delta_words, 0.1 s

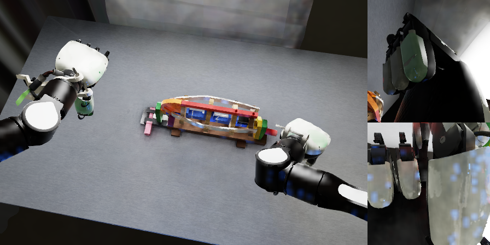R 250 705 223, -22 92 32, -84 -1 -54, 9, tips 39 90 66, 42 58 73, 24 77 -1, 40 74 -13, 55 71 -26. L -222 616 364, 12 98 13, 23 -15 96, 89, tips 14 -131 84, 17 -18 93, 15 -74 14, 32 -73 3, 49 -72 -7. Camera 750, 0 92 40, 100 0 0

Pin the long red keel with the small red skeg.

R left 35 up 28 near 5 tipaway 5 ccw 6 tipleft 5 close 9t500500500i500500500r500500500l500500500 L right 4 down 6 near 9 tipnear 6 ccw 1 tipright 9 open 5t500500500i500500500r500500500
